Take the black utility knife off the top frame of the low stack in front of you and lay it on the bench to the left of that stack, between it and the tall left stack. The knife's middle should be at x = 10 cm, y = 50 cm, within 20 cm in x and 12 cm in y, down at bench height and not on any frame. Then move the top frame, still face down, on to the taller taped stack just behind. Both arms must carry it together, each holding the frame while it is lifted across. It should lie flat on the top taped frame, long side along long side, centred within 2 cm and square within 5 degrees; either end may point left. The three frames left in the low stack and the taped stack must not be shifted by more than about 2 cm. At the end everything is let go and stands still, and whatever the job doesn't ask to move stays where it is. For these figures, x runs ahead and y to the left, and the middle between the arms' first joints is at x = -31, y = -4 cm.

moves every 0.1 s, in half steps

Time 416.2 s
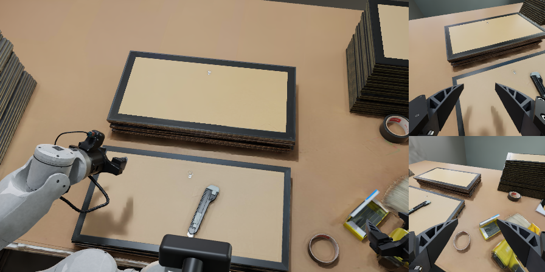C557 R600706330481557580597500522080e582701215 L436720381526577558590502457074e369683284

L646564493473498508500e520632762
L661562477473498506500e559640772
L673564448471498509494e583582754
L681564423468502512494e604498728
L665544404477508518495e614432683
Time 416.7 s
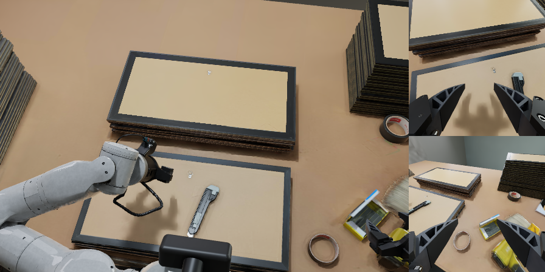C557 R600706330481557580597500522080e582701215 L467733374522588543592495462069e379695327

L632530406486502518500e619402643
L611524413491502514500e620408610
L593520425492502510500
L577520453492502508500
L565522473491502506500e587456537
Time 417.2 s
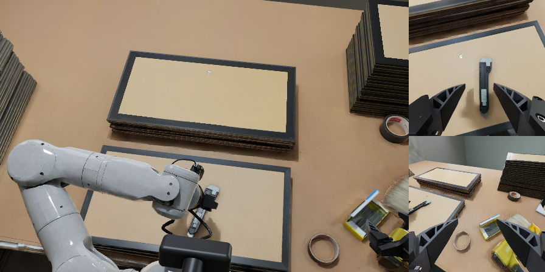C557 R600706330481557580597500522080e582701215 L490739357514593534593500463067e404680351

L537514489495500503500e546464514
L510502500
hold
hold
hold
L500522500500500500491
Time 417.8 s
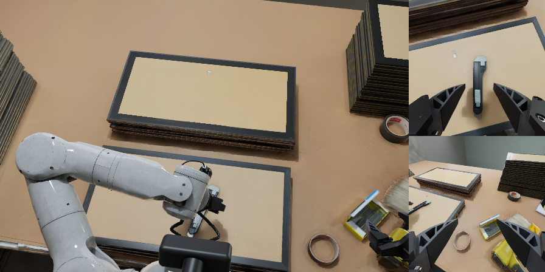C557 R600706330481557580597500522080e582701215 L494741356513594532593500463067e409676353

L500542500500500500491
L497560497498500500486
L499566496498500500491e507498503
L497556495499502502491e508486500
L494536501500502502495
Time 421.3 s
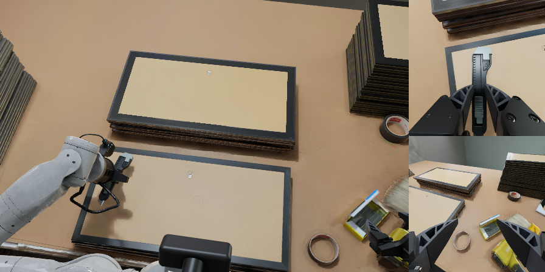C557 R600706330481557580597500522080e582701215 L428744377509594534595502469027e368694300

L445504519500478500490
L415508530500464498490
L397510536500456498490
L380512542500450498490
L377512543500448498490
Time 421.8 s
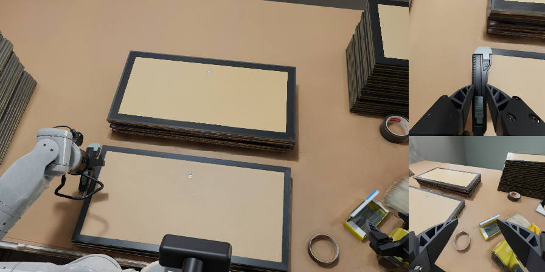C557 R600706330481557580597500522080e582701215 L405745386498594535600501503027e367696296

L373514544500448498490
L375516543500448498490
L390544540500454498490
L405568534500462500490
L442584515498476500490
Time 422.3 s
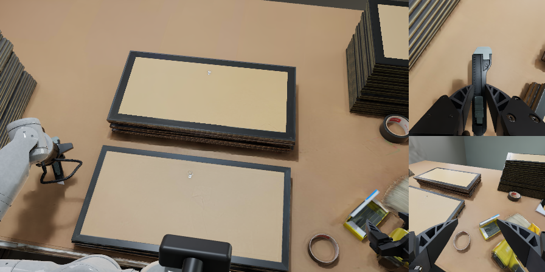C557 R600706330481557580597500522080e582701215 L378753396486593533592500539027e367696298

L473584506498488500490
L494568499
L497550497
L501526498
L500510498
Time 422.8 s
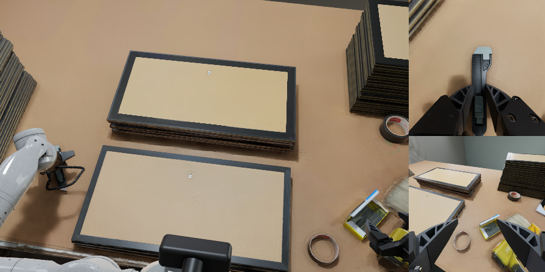C557 R600706330481557580597500522080e582701215 L375767396485594532590500544027e367696299

hold
hold
R489510513500502500500 L500504500498500500518
R476520528500506500500 L500504500498500500518
R457534545499508502491e505498503 L502502500500500498515
R449542555499508502491e510490506 L502498500
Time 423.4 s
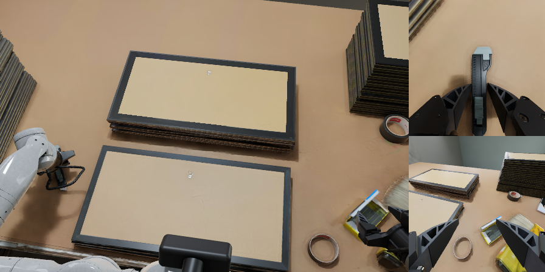C557 R596710337486557581599501516075e584701217 L375768397485594531590500544043e367695299

R450550569497508503489 L501472498
R455548582499508502494 L500448500
R460544591499506502492e565470557 L509416496502504500500
R464542594499506502494e567454569 L515398486500506500500
R464548591497508503490 L535408457500518498500
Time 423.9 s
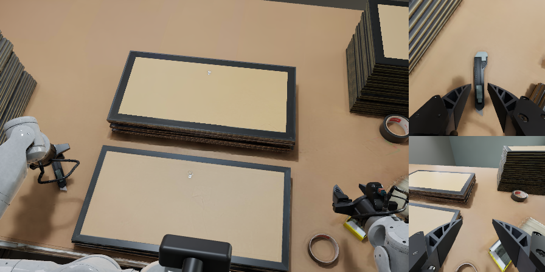C557 R588720359494557582600503505060e596697230 L377751393486594530592501540043e367696296

R455550588497508503493 L552430431499528496500
R442554579497510503490 L561462408497532495500
R435556573497510505493 L563480401497534495500
R421560557497510505489 L564496395495534495494e504480413
R414562547497510503492 L567500392492526500494
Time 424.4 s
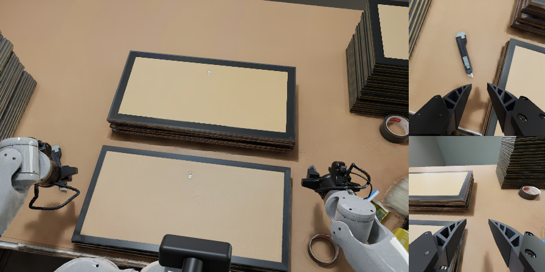C557 R577731377502557582600505493046e609695252 L392743373498595531599497515042e367698281

R437540521496502501495 L535506428492522500500
R441544510499502502492 L534502433495528497500e563268416
R439558510500510502493 L549498411494538493500e599218397
R433576495497504503500 L552526387488546501500e598244408
R453574484 L561554375481554506500e587290435
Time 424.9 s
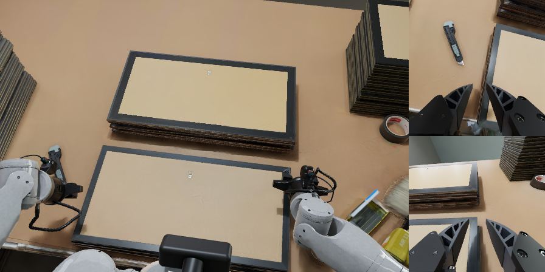C557 R561746380507557582599507487035e612697272 L400744360507594532600492504038e373679264

R477558481 L555568393479546509500e571334471
R485544481 L542576414481534506500e551378500
R493522489 L518554445485518506500e529432512
R497510495 L502522475492504502500
hold
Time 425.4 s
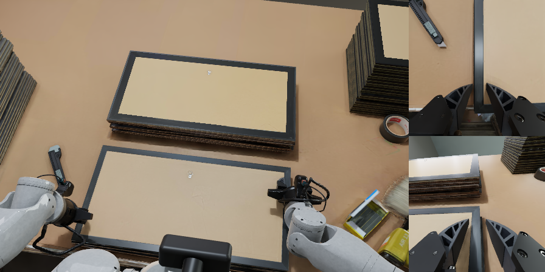C557 R559753378507558581599507487035e612698273 L406754348508597523599495487038e381660262

hold
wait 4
R498508500 L500508500
R498516500 L500516500
R500522500 L501516498e510472518
R502520501 L501512498e515462519
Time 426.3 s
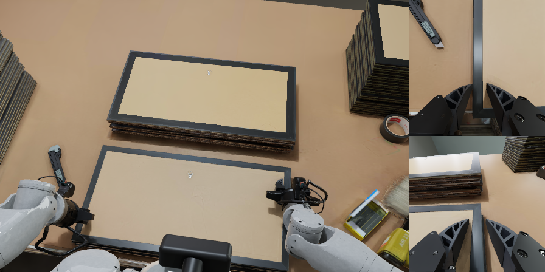C557 R559756378506558581599507487035e612698274 L407756349509597524599494487038e382658264

R502514501 L494510493
R502510501 L497506497
R502508500 Le507484511
R503508497 Le506484509
R503508497 L497504497
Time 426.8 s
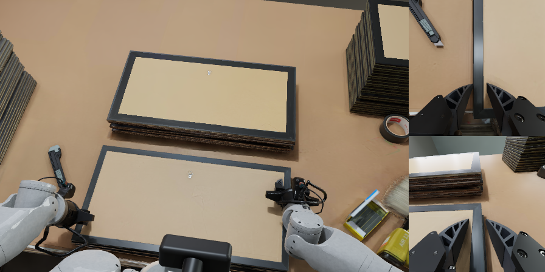C557 R558756378506557582599507488035e612699275 L407757348509597524599494486038e383654266

R503508497 L497502497
R503508497 L497502497
R503508497 L497502497
R503508497 L497502497
R503508497 L497502497
R503508497
R503508497
R503508497496502499495 L500502498498500500495
R503508497496502499495 L500502498498500500495e508486508
R505508497498502499490 L498502499498500500490e508486506
R507508496498502499490 L495502497499500502490
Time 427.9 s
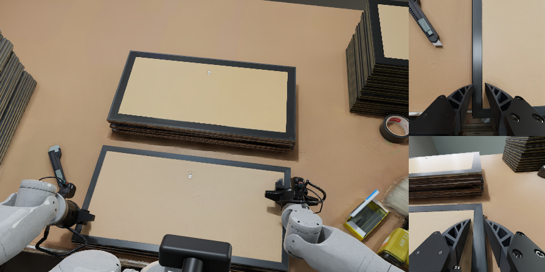C557 R558756378506557582599507487029e612699276 L407757348510597523599493486032e384652267

R507508496498502500490 L493502497500498502490
R507508494496502501490 L494502499500498502490
R505508495496500499490 L496502499499500502490
R503508495498500499490 L500500500498500500490
R501508496498500500491 L501500498500500500490
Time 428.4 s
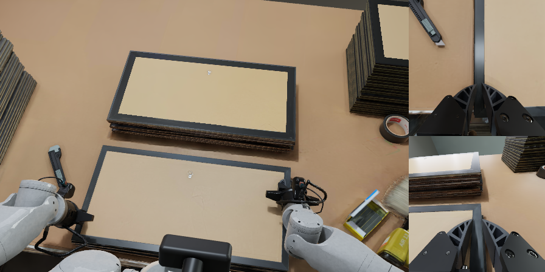C557 R559756378507557582599507487018e612699275 L406757348508597523599495487018e385652267

R501508496498500500495 L501496498500500498491
R501508496496500501495 L501496498500500498495
R501508496496500501495 L502496500500500500495
R501508496496500501505 L502498501500500500495
R501508496 L500498502500500500505
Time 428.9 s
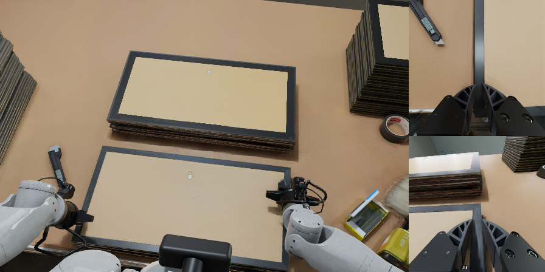C557 R559756378506557582599507487018e612699275 L406756347508597523599495487018e385652266

R501508496
R501508496
R501508496
R501508496
R501508496
R501508496
R497504497498500499490 L506500501500500500490
R491500498 L510500500
R492488502 L511490504
R493478506 L512480507e520472508
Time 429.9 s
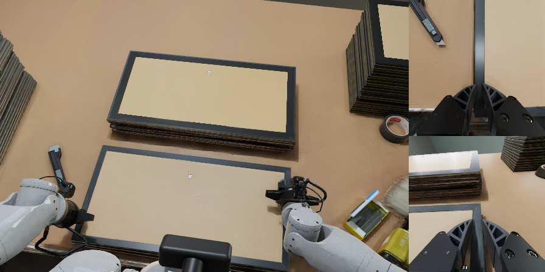C557 R559756378508559580599506486018e612699276 L406755348507597522599496487018e386651267

R494458512 L511464514e528464506
R494440520 L510456516
R494426526 L511442522
R495418530 L512432526e538462504
R496412544506498501490 L513428540e545450518
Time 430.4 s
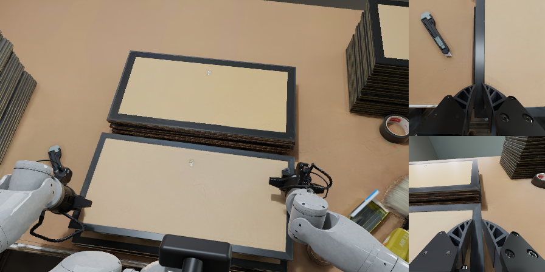C557 R560743383508560579599506485018e612697278 L407741353507597523599496487018e392643269

R496414552 L513430546
R498432570 L515452564
R501452584 L519470580e527458582
R502474588 L519492584e533458599
R502484590 L520502586
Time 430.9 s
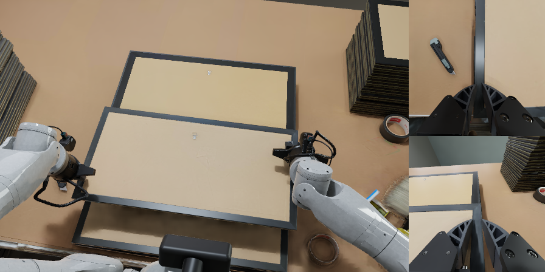C557 R562734399508559580599506485018e610696289 L410732369507597523599496487018e399634282

R502490590 L520508588
R502490590 L519508590
R502490590 L518508588e537492596
R502490590 L518508588e546492594
R502492590 L519506590
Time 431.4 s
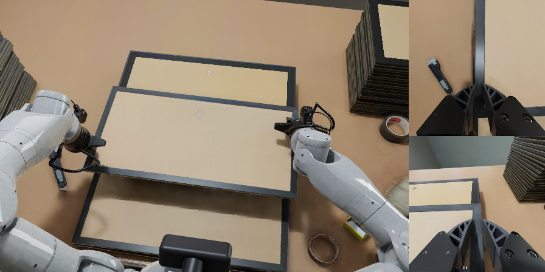C557 R566734423508559580599506486018e604696306 L413733393508597523599495487018e406632308

R500490590 L519506590
R500490590502500501490 L518506588
R502488590 L519506590e548520583
R502488590 L521506590500502498490e556524583
R502488590 L521506590
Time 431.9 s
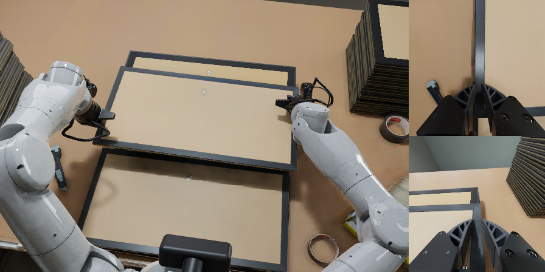C557 R569735442509559580599506485018e596696319 L416733414508597523599495487018e414637326

R503488592 L521506590
R503486592 L521506590
R501488586 L519508584e547554571
R500488580 L519510580e551558568
R496500564 L515518564
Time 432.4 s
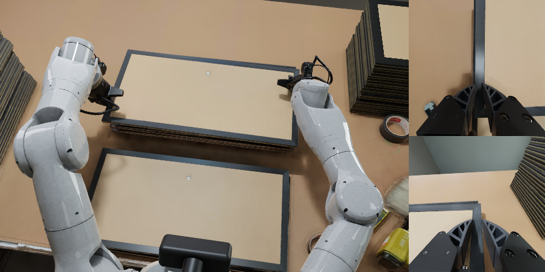C557 R572736463508559580599506485018e579695334 L419734435509597522599494487018e423649344

R493510551 L512530551
R489520533 L509532529
R490518521 L508530519
R489508513 L508518508e525512511
R491502506 L509508504e528502506
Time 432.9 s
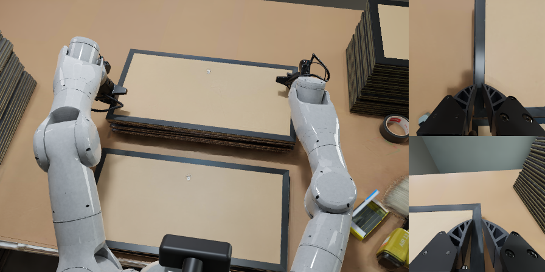C557 R573740471509559581599506485018e568697340 L420741442508597522599495487018e426659351

R488500503 L507500503
R488500501 L507500503
R488500501 L507500503
R488500501 L507500503
R488500501 L507500503
R488500501 L507500503
R488500501 L507500503
R490500500 L507500503
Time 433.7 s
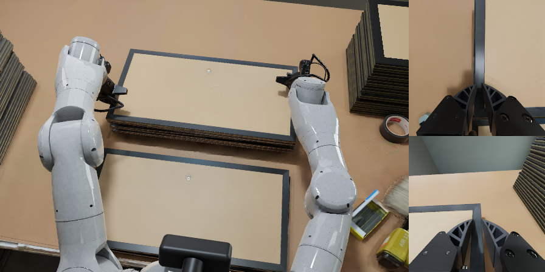C557 R573740471509558581599506485018e567697340 L420741442508597522599495487018e428659352

R492498502500498502517 L505498503501502498517
R496498501499498502517 L501498504501502498517
R500496500499500502513 L497498503502502500513
R510494500 L487500499
R508482498 L489490496e515496501
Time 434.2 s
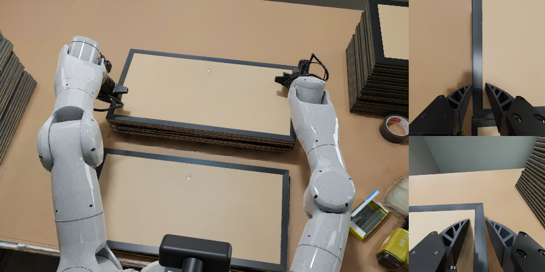C557 R572740471507559580599507486034e568696340 L421740442510597523599493485034e428658351

R507470496 L491478496e520492499
R507452488 L485460489
R510444479 L485448481
R513440466 L476444467
R514442456 L472448457
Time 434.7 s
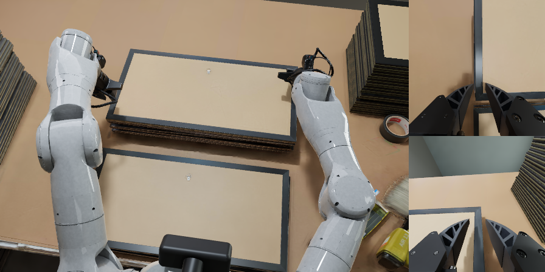C557 R572730465508559580599507486034e576692336 L418730438509597523599494485034e430652347

R515446451 L469450456e513454466
R515448451 L469452456e519458467
R513458460 L471462464
R514464470 L477470470
R509478484 L486486483
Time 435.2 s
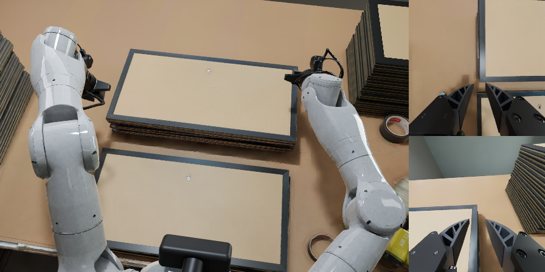C557 R574721455507559580599507486034e587690328 L413720429510597523599494485034e432643340

R507488494 L490494492e508498498
R506494499 L493500497e509502504
R506494501 L493504497
R506494501 L494504499
R506494501 L494502499
R508494500 L493502497
R508494500 L493502497
R506496501 L493502497
R506496501 L493502497
R506496501 L493502497
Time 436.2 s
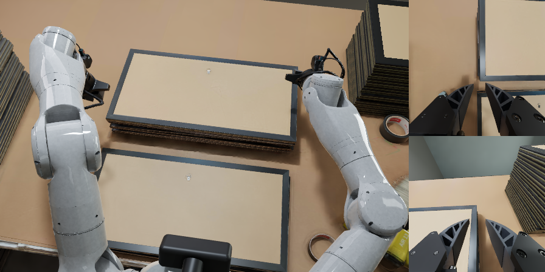C557 R575720455507559580599507486034e588690327 L413720429510597523599494485034e433643340

R504496499 L493502497
L493502497
L493502497
L496500499
hold
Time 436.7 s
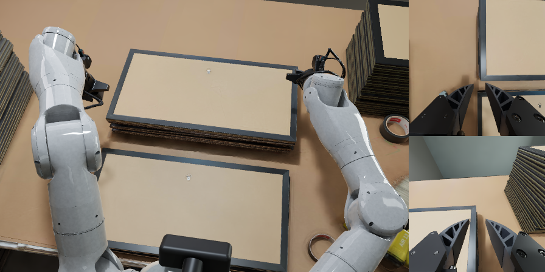C557 R575720455508559581599507485034e588690327 L413720428509597523599494485034e433643340

hold
hold
hold
hold
hold
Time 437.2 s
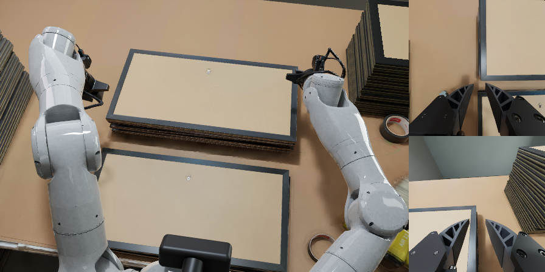C557 R575720455508559581599507485034e588690327 L413720428509597523599494485034e433643340

hold
hold
hold
hold
hold
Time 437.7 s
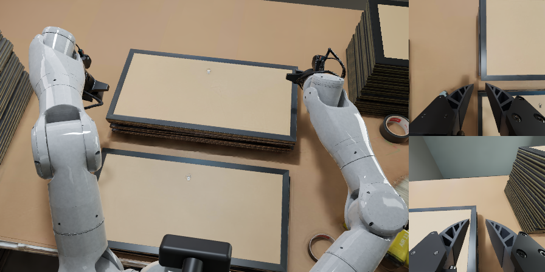C557 R575720455508559581599507485034e588690327 L413720428509597523599494486034e433643340

done
